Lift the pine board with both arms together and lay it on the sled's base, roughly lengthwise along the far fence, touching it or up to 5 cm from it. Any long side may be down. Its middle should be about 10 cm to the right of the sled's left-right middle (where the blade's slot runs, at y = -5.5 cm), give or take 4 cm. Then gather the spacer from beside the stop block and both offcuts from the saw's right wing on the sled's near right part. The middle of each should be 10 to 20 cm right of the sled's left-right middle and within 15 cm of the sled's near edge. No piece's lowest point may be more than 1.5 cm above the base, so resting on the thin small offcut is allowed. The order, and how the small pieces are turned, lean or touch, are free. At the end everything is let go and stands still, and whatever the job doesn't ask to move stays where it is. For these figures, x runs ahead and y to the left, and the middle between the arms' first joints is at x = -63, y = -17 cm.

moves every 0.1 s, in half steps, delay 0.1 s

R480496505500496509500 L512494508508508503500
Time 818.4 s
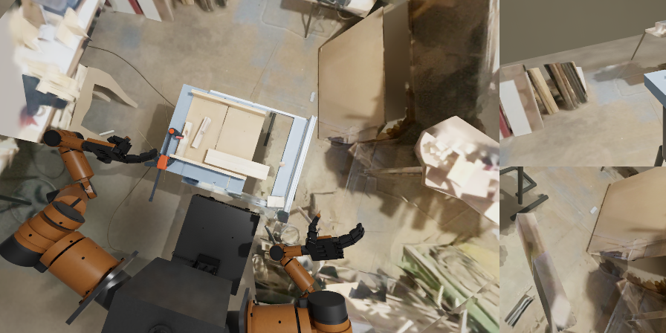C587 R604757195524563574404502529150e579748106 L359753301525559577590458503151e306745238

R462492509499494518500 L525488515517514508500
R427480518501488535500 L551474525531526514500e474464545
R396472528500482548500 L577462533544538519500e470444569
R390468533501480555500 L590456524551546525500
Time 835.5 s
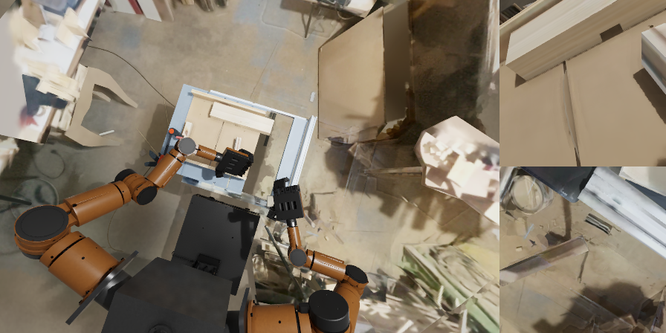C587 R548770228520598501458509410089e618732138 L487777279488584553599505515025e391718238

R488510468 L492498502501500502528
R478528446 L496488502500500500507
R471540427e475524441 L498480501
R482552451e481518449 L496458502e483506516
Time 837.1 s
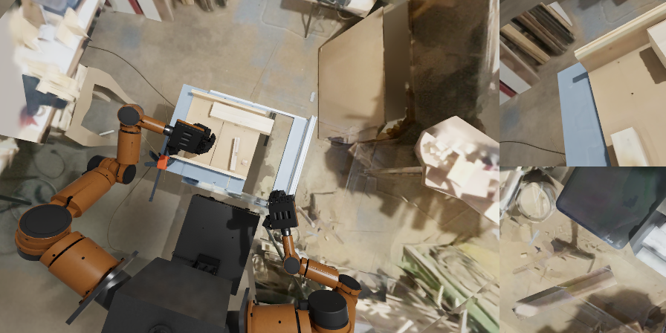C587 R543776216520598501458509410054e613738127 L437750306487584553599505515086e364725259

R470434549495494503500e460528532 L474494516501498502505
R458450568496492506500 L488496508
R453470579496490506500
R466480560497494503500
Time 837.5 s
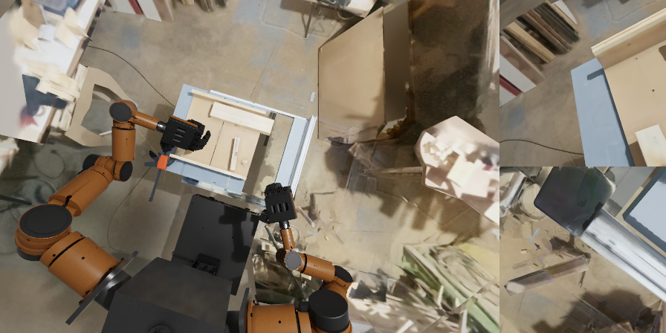C587 R536765228519598497463505407054e606742135 L432749309486584553599506516091e361724262

R479486536498496501500
R490494516e485506507
R498498505e490506492
hold
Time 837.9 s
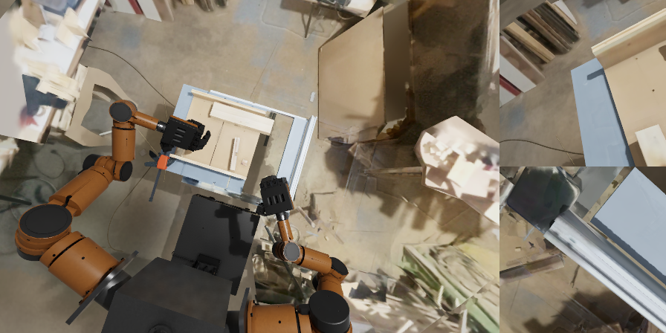C587 R533763235518598497465503406054e602742143 L432749309486584553599506516091e361724262

hold
hold
R492500512
R484502527498504501500
R468506554496506502500
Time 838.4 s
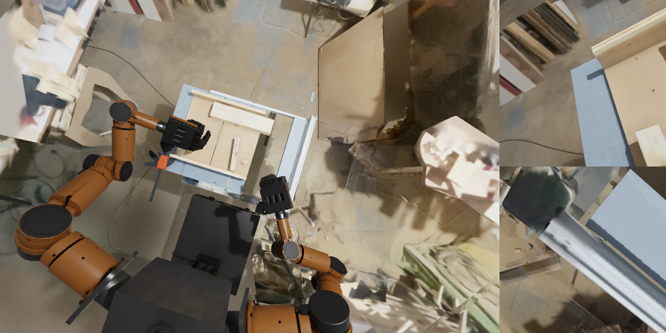C587 R531763237518598496464503407054e599743146 L432749309486584553599506516091e361724262

R454508576495508504500
R444508594495510504500
R436508604493510503500
R435506607493510503500
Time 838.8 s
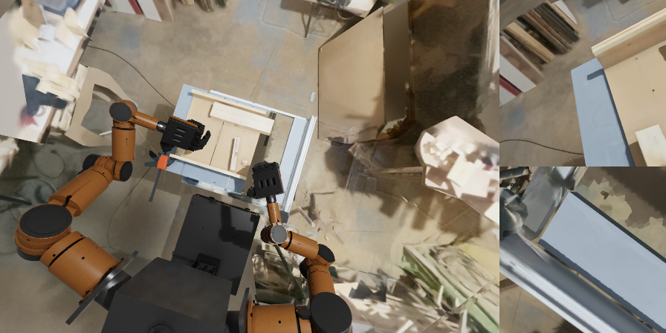C587 R521766254515598490458497409054e585742160 L432749309486584553599506516091e361724262

R436506604494510505500
R441516597495508504500
R444520589495508503500
R471538551496506500500
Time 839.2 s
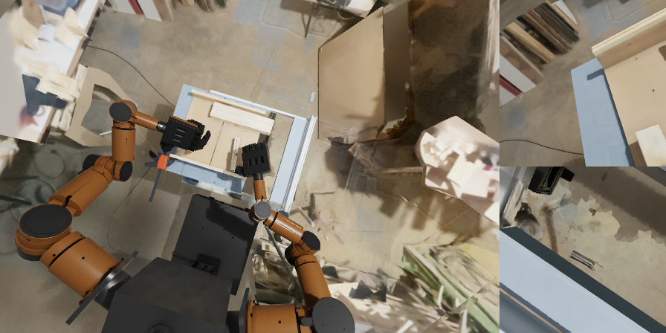C587 R508770277510598483451491413054e568735176 L432749309486584553599506516091e361724262

R488548517e492488510
R498542505e508492507
R503522503
R503510501
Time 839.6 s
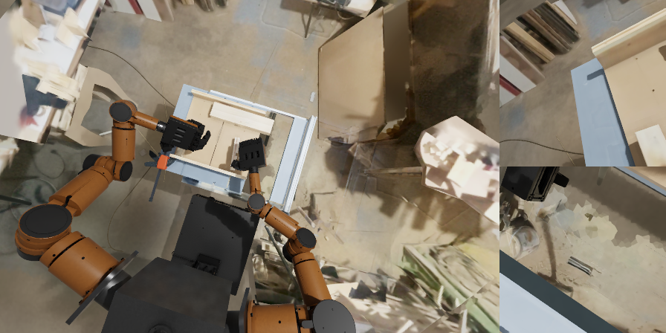C587 R505778281510598482450490414054e563731180 L432749309486584553599506516091e361724262

hold
hold
hold
R500500496500500500528
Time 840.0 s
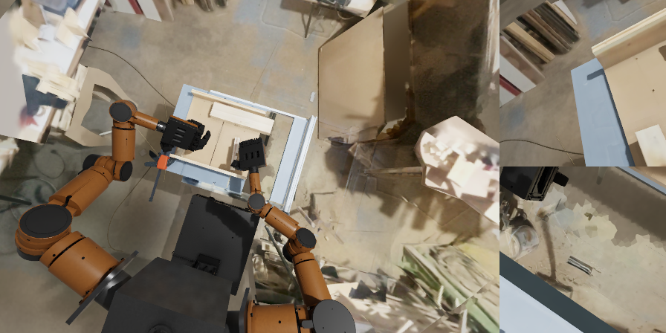C587 R505779282510598482450490414054e563731180 L432749309486584553599506516091e361724262

R498498492500500500528
R499482494500500500507
R501468497
R516440497e531484519
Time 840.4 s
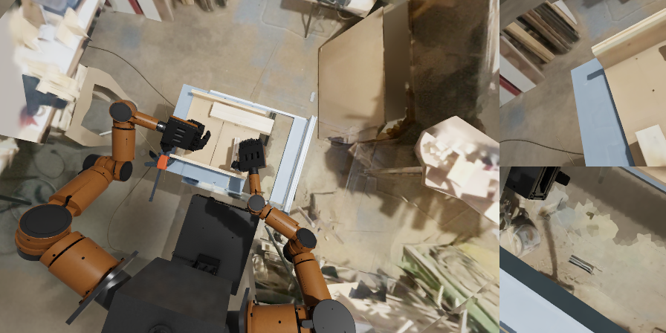C587 R505777280511598482450490414080e565731180 L432749309486584553599506516091e361724262

R532418492e546480523
R574430484501500502506
R609446474501500502506
R622454473
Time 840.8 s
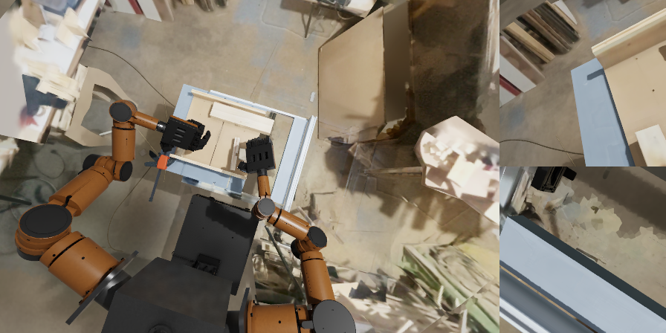C587 R517762277510598483451490414086e577729182 L432749309486584553599506516091e361724262

R622456473
R614460476500500500505
R603462479500500500505
R573472486
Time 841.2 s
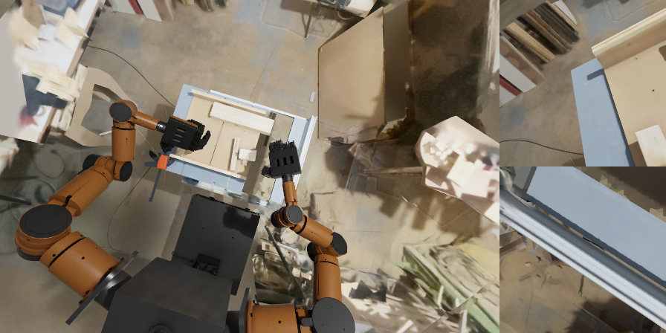C587 R542752271511598483451490413090e597728176 L432749309486584553599506516091e361724262

R545482492
R520492495
R505498497
R500500500
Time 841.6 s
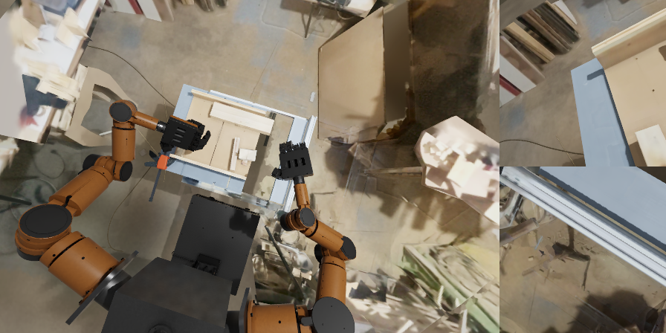C587 R551749269511598483451490414091e605727173 L432749309486584553599506516091e361724262

hold
hold
hold
hold
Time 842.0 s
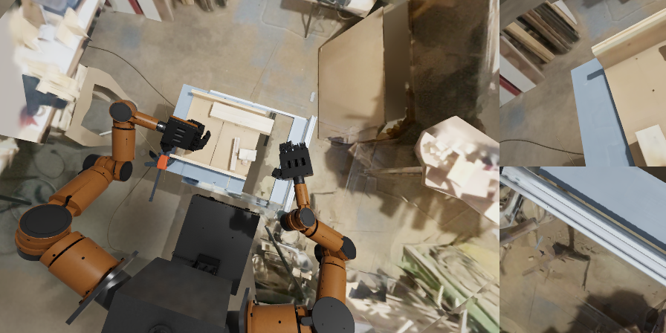C587 R551749269511598483451490414091e605727172 L432749309486584553599506516091e361724262

hold
hold
hold
hold
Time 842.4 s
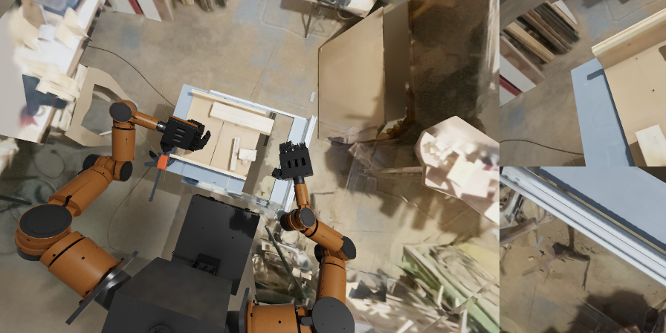C587 R551749269511598483451490414091e605727172 L432749309486584553599506516091e361724262

hold
hold
hold
hold
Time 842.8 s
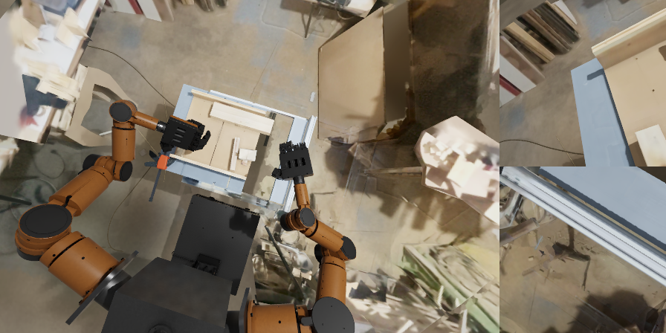C587 R551749269511598483451490414091e605727172 L432749309486584553599506516091e361724262

done
